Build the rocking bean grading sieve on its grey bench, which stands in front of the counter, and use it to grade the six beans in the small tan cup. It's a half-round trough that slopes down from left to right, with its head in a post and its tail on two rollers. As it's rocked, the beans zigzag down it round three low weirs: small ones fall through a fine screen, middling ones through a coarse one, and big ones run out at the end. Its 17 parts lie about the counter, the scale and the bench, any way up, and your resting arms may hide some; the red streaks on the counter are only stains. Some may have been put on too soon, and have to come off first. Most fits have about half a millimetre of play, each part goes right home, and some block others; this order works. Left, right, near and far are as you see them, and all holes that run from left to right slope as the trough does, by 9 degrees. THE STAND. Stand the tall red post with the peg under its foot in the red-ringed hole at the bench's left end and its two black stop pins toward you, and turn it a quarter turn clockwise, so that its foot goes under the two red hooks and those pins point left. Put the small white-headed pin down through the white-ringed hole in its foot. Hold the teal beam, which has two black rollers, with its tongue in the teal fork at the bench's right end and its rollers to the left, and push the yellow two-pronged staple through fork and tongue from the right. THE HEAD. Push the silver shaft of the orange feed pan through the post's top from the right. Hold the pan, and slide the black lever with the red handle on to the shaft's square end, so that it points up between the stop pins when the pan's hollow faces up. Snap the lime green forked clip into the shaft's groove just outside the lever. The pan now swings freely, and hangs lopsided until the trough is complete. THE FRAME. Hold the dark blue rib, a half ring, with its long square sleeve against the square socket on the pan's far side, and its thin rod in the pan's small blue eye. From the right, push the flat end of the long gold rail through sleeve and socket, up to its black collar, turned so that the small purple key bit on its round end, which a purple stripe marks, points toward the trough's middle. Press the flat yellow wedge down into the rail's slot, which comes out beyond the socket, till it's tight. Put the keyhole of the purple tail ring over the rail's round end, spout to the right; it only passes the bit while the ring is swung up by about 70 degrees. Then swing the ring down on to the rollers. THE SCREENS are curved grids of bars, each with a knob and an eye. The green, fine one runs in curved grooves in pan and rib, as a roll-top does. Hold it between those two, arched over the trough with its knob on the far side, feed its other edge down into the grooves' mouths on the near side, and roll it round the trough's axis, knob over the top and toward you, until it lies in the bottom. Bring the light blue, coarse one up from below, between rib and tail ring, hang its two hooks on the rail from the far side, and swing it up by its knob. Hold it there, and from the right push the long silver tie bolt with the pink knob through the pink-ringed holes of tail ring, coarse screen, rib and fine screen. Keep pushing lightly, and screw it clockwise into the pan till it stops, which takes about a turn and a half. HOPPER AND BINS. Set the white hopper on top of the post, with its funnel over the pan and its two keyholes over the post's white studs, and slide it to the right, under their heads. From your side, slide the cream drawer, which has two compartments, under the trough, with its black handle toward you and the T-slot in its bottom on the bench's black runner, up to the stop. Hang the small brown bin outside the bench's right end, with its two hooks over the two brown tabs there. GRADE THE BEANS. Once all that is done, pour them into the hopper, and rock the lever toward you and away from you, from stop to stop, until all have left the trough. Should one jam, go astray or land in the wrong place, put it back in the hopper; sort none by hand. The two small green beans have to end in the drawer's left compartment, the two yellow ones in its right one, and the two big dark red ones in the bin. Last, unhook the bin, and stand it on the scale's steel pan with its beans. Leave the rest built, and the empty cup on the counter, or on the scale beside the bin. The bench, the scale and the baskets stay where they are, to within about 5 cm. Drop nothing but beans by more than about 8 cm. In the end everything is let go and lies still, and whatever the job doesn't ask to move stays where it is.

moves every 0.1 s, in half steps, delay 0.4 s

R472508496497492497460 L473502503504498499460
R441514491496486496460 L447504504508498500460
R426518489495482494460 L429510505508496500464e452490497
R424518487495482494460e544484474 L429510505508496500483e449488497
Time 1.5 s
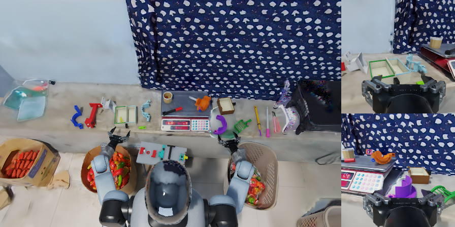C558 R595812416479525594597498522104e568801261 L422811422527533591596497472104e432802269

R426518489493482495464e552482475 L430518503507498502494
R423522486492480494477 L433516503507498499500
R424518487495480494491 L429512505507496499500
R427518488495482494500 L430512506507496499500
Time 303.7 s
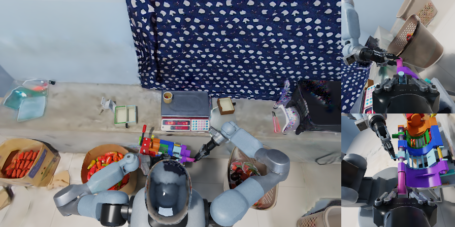C558 R538823364429555456500562579025e624730326 L516811368590537523478584450019e377768297

hold
hold
R509504498516502497500
R514508495532506493500
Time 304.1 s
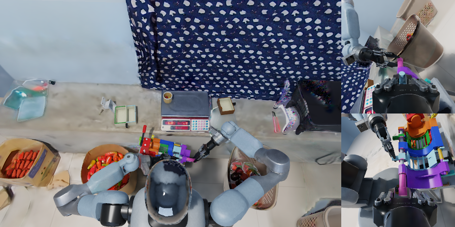C558 R537822364429555456499562579039e625730325 L516811368590537523478584450019e377768297

R507496493536506495500
R496488493537504496500
R496486496539504495500
R496486493536504495500
R495488491536504495500
R495490491539504495500
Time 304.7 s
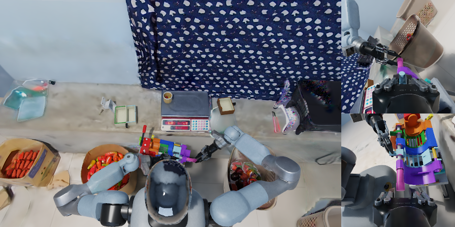C558 R541824366430567473506543590039e631726314 L516811368590537523478584450019e377768297

R491492487536504495500
R489494485534504496500
R489498485534504496500
R490502482533506495500
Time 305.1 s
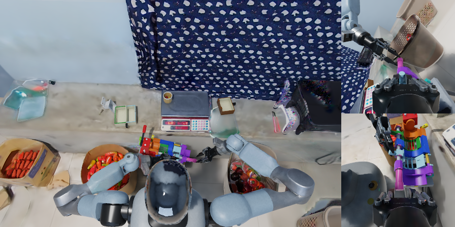C558 R542823368434575497512516598039e637723299 L516811368590537523478584450019e377768297

R490502482534506493500
R490500482536504495500
R490502482534504496500
R491504484531506496500
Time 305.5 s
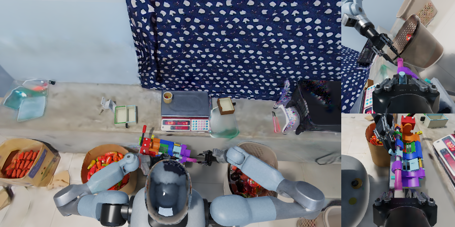C558 R542822369438575521517487598039e639720286 L516812368590537522478584450019e377768297

R491504484531506496500
R492504485533506495500
R492506485533506495500
R492508485533506495500
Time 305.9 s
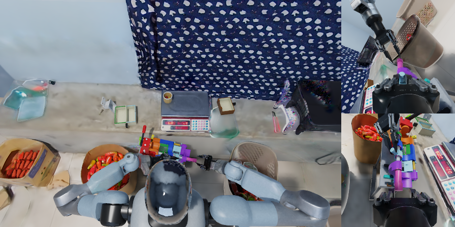C558 R542821370443569544520459589039e639718278 L516812368590537522478584450019e377768297

R492508485533506495500
R496510487533506495500
R498512489532506493500
R499514490532506493500e491564529
